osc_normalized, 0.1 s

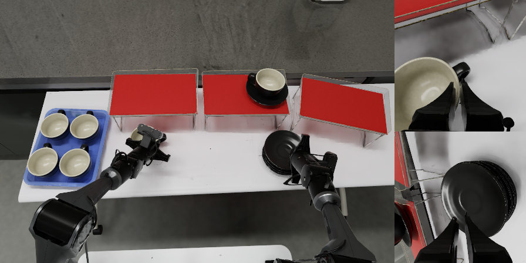R 353 -363 138, 65 -13 -75, -73 15 -66, 9. L 427 104 84, 68 -28 -68, -42 -91 -5, 6. Camera 1 0 936, 48 -5 -88, -4 -100 3

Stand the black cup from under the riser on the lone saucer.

[-0.088, 0.019, 0.003, -0.014, -0.050, -0.003, 0.82, 0.000, 0.000, 0.000, 0.000, 0.000, 0.000, 1.00]
